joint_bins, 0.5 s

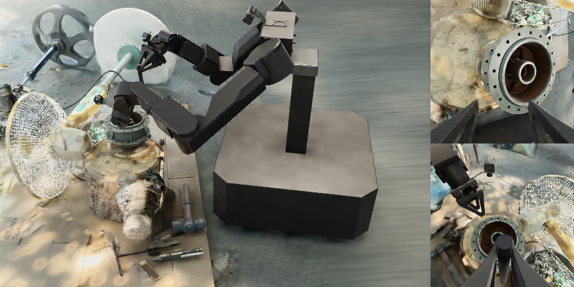R joints -43 8 25 -94 -45 23 67, 625 30 550, 46 77 -44, 87 -49 5, 16. L joints 57 -42 -55 88 89 37 -69, 645 216 433, 26 -41 -88, -1 -91 42, 60. Torso joints 328. Base. Camera 43 1691 1386, 14 -81 -56, -99 -17 0

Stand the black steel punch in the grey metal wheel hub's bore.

126 105 134 151 150 114 97 0 128 128 128 128 128 128 128 154 128 128 128 128
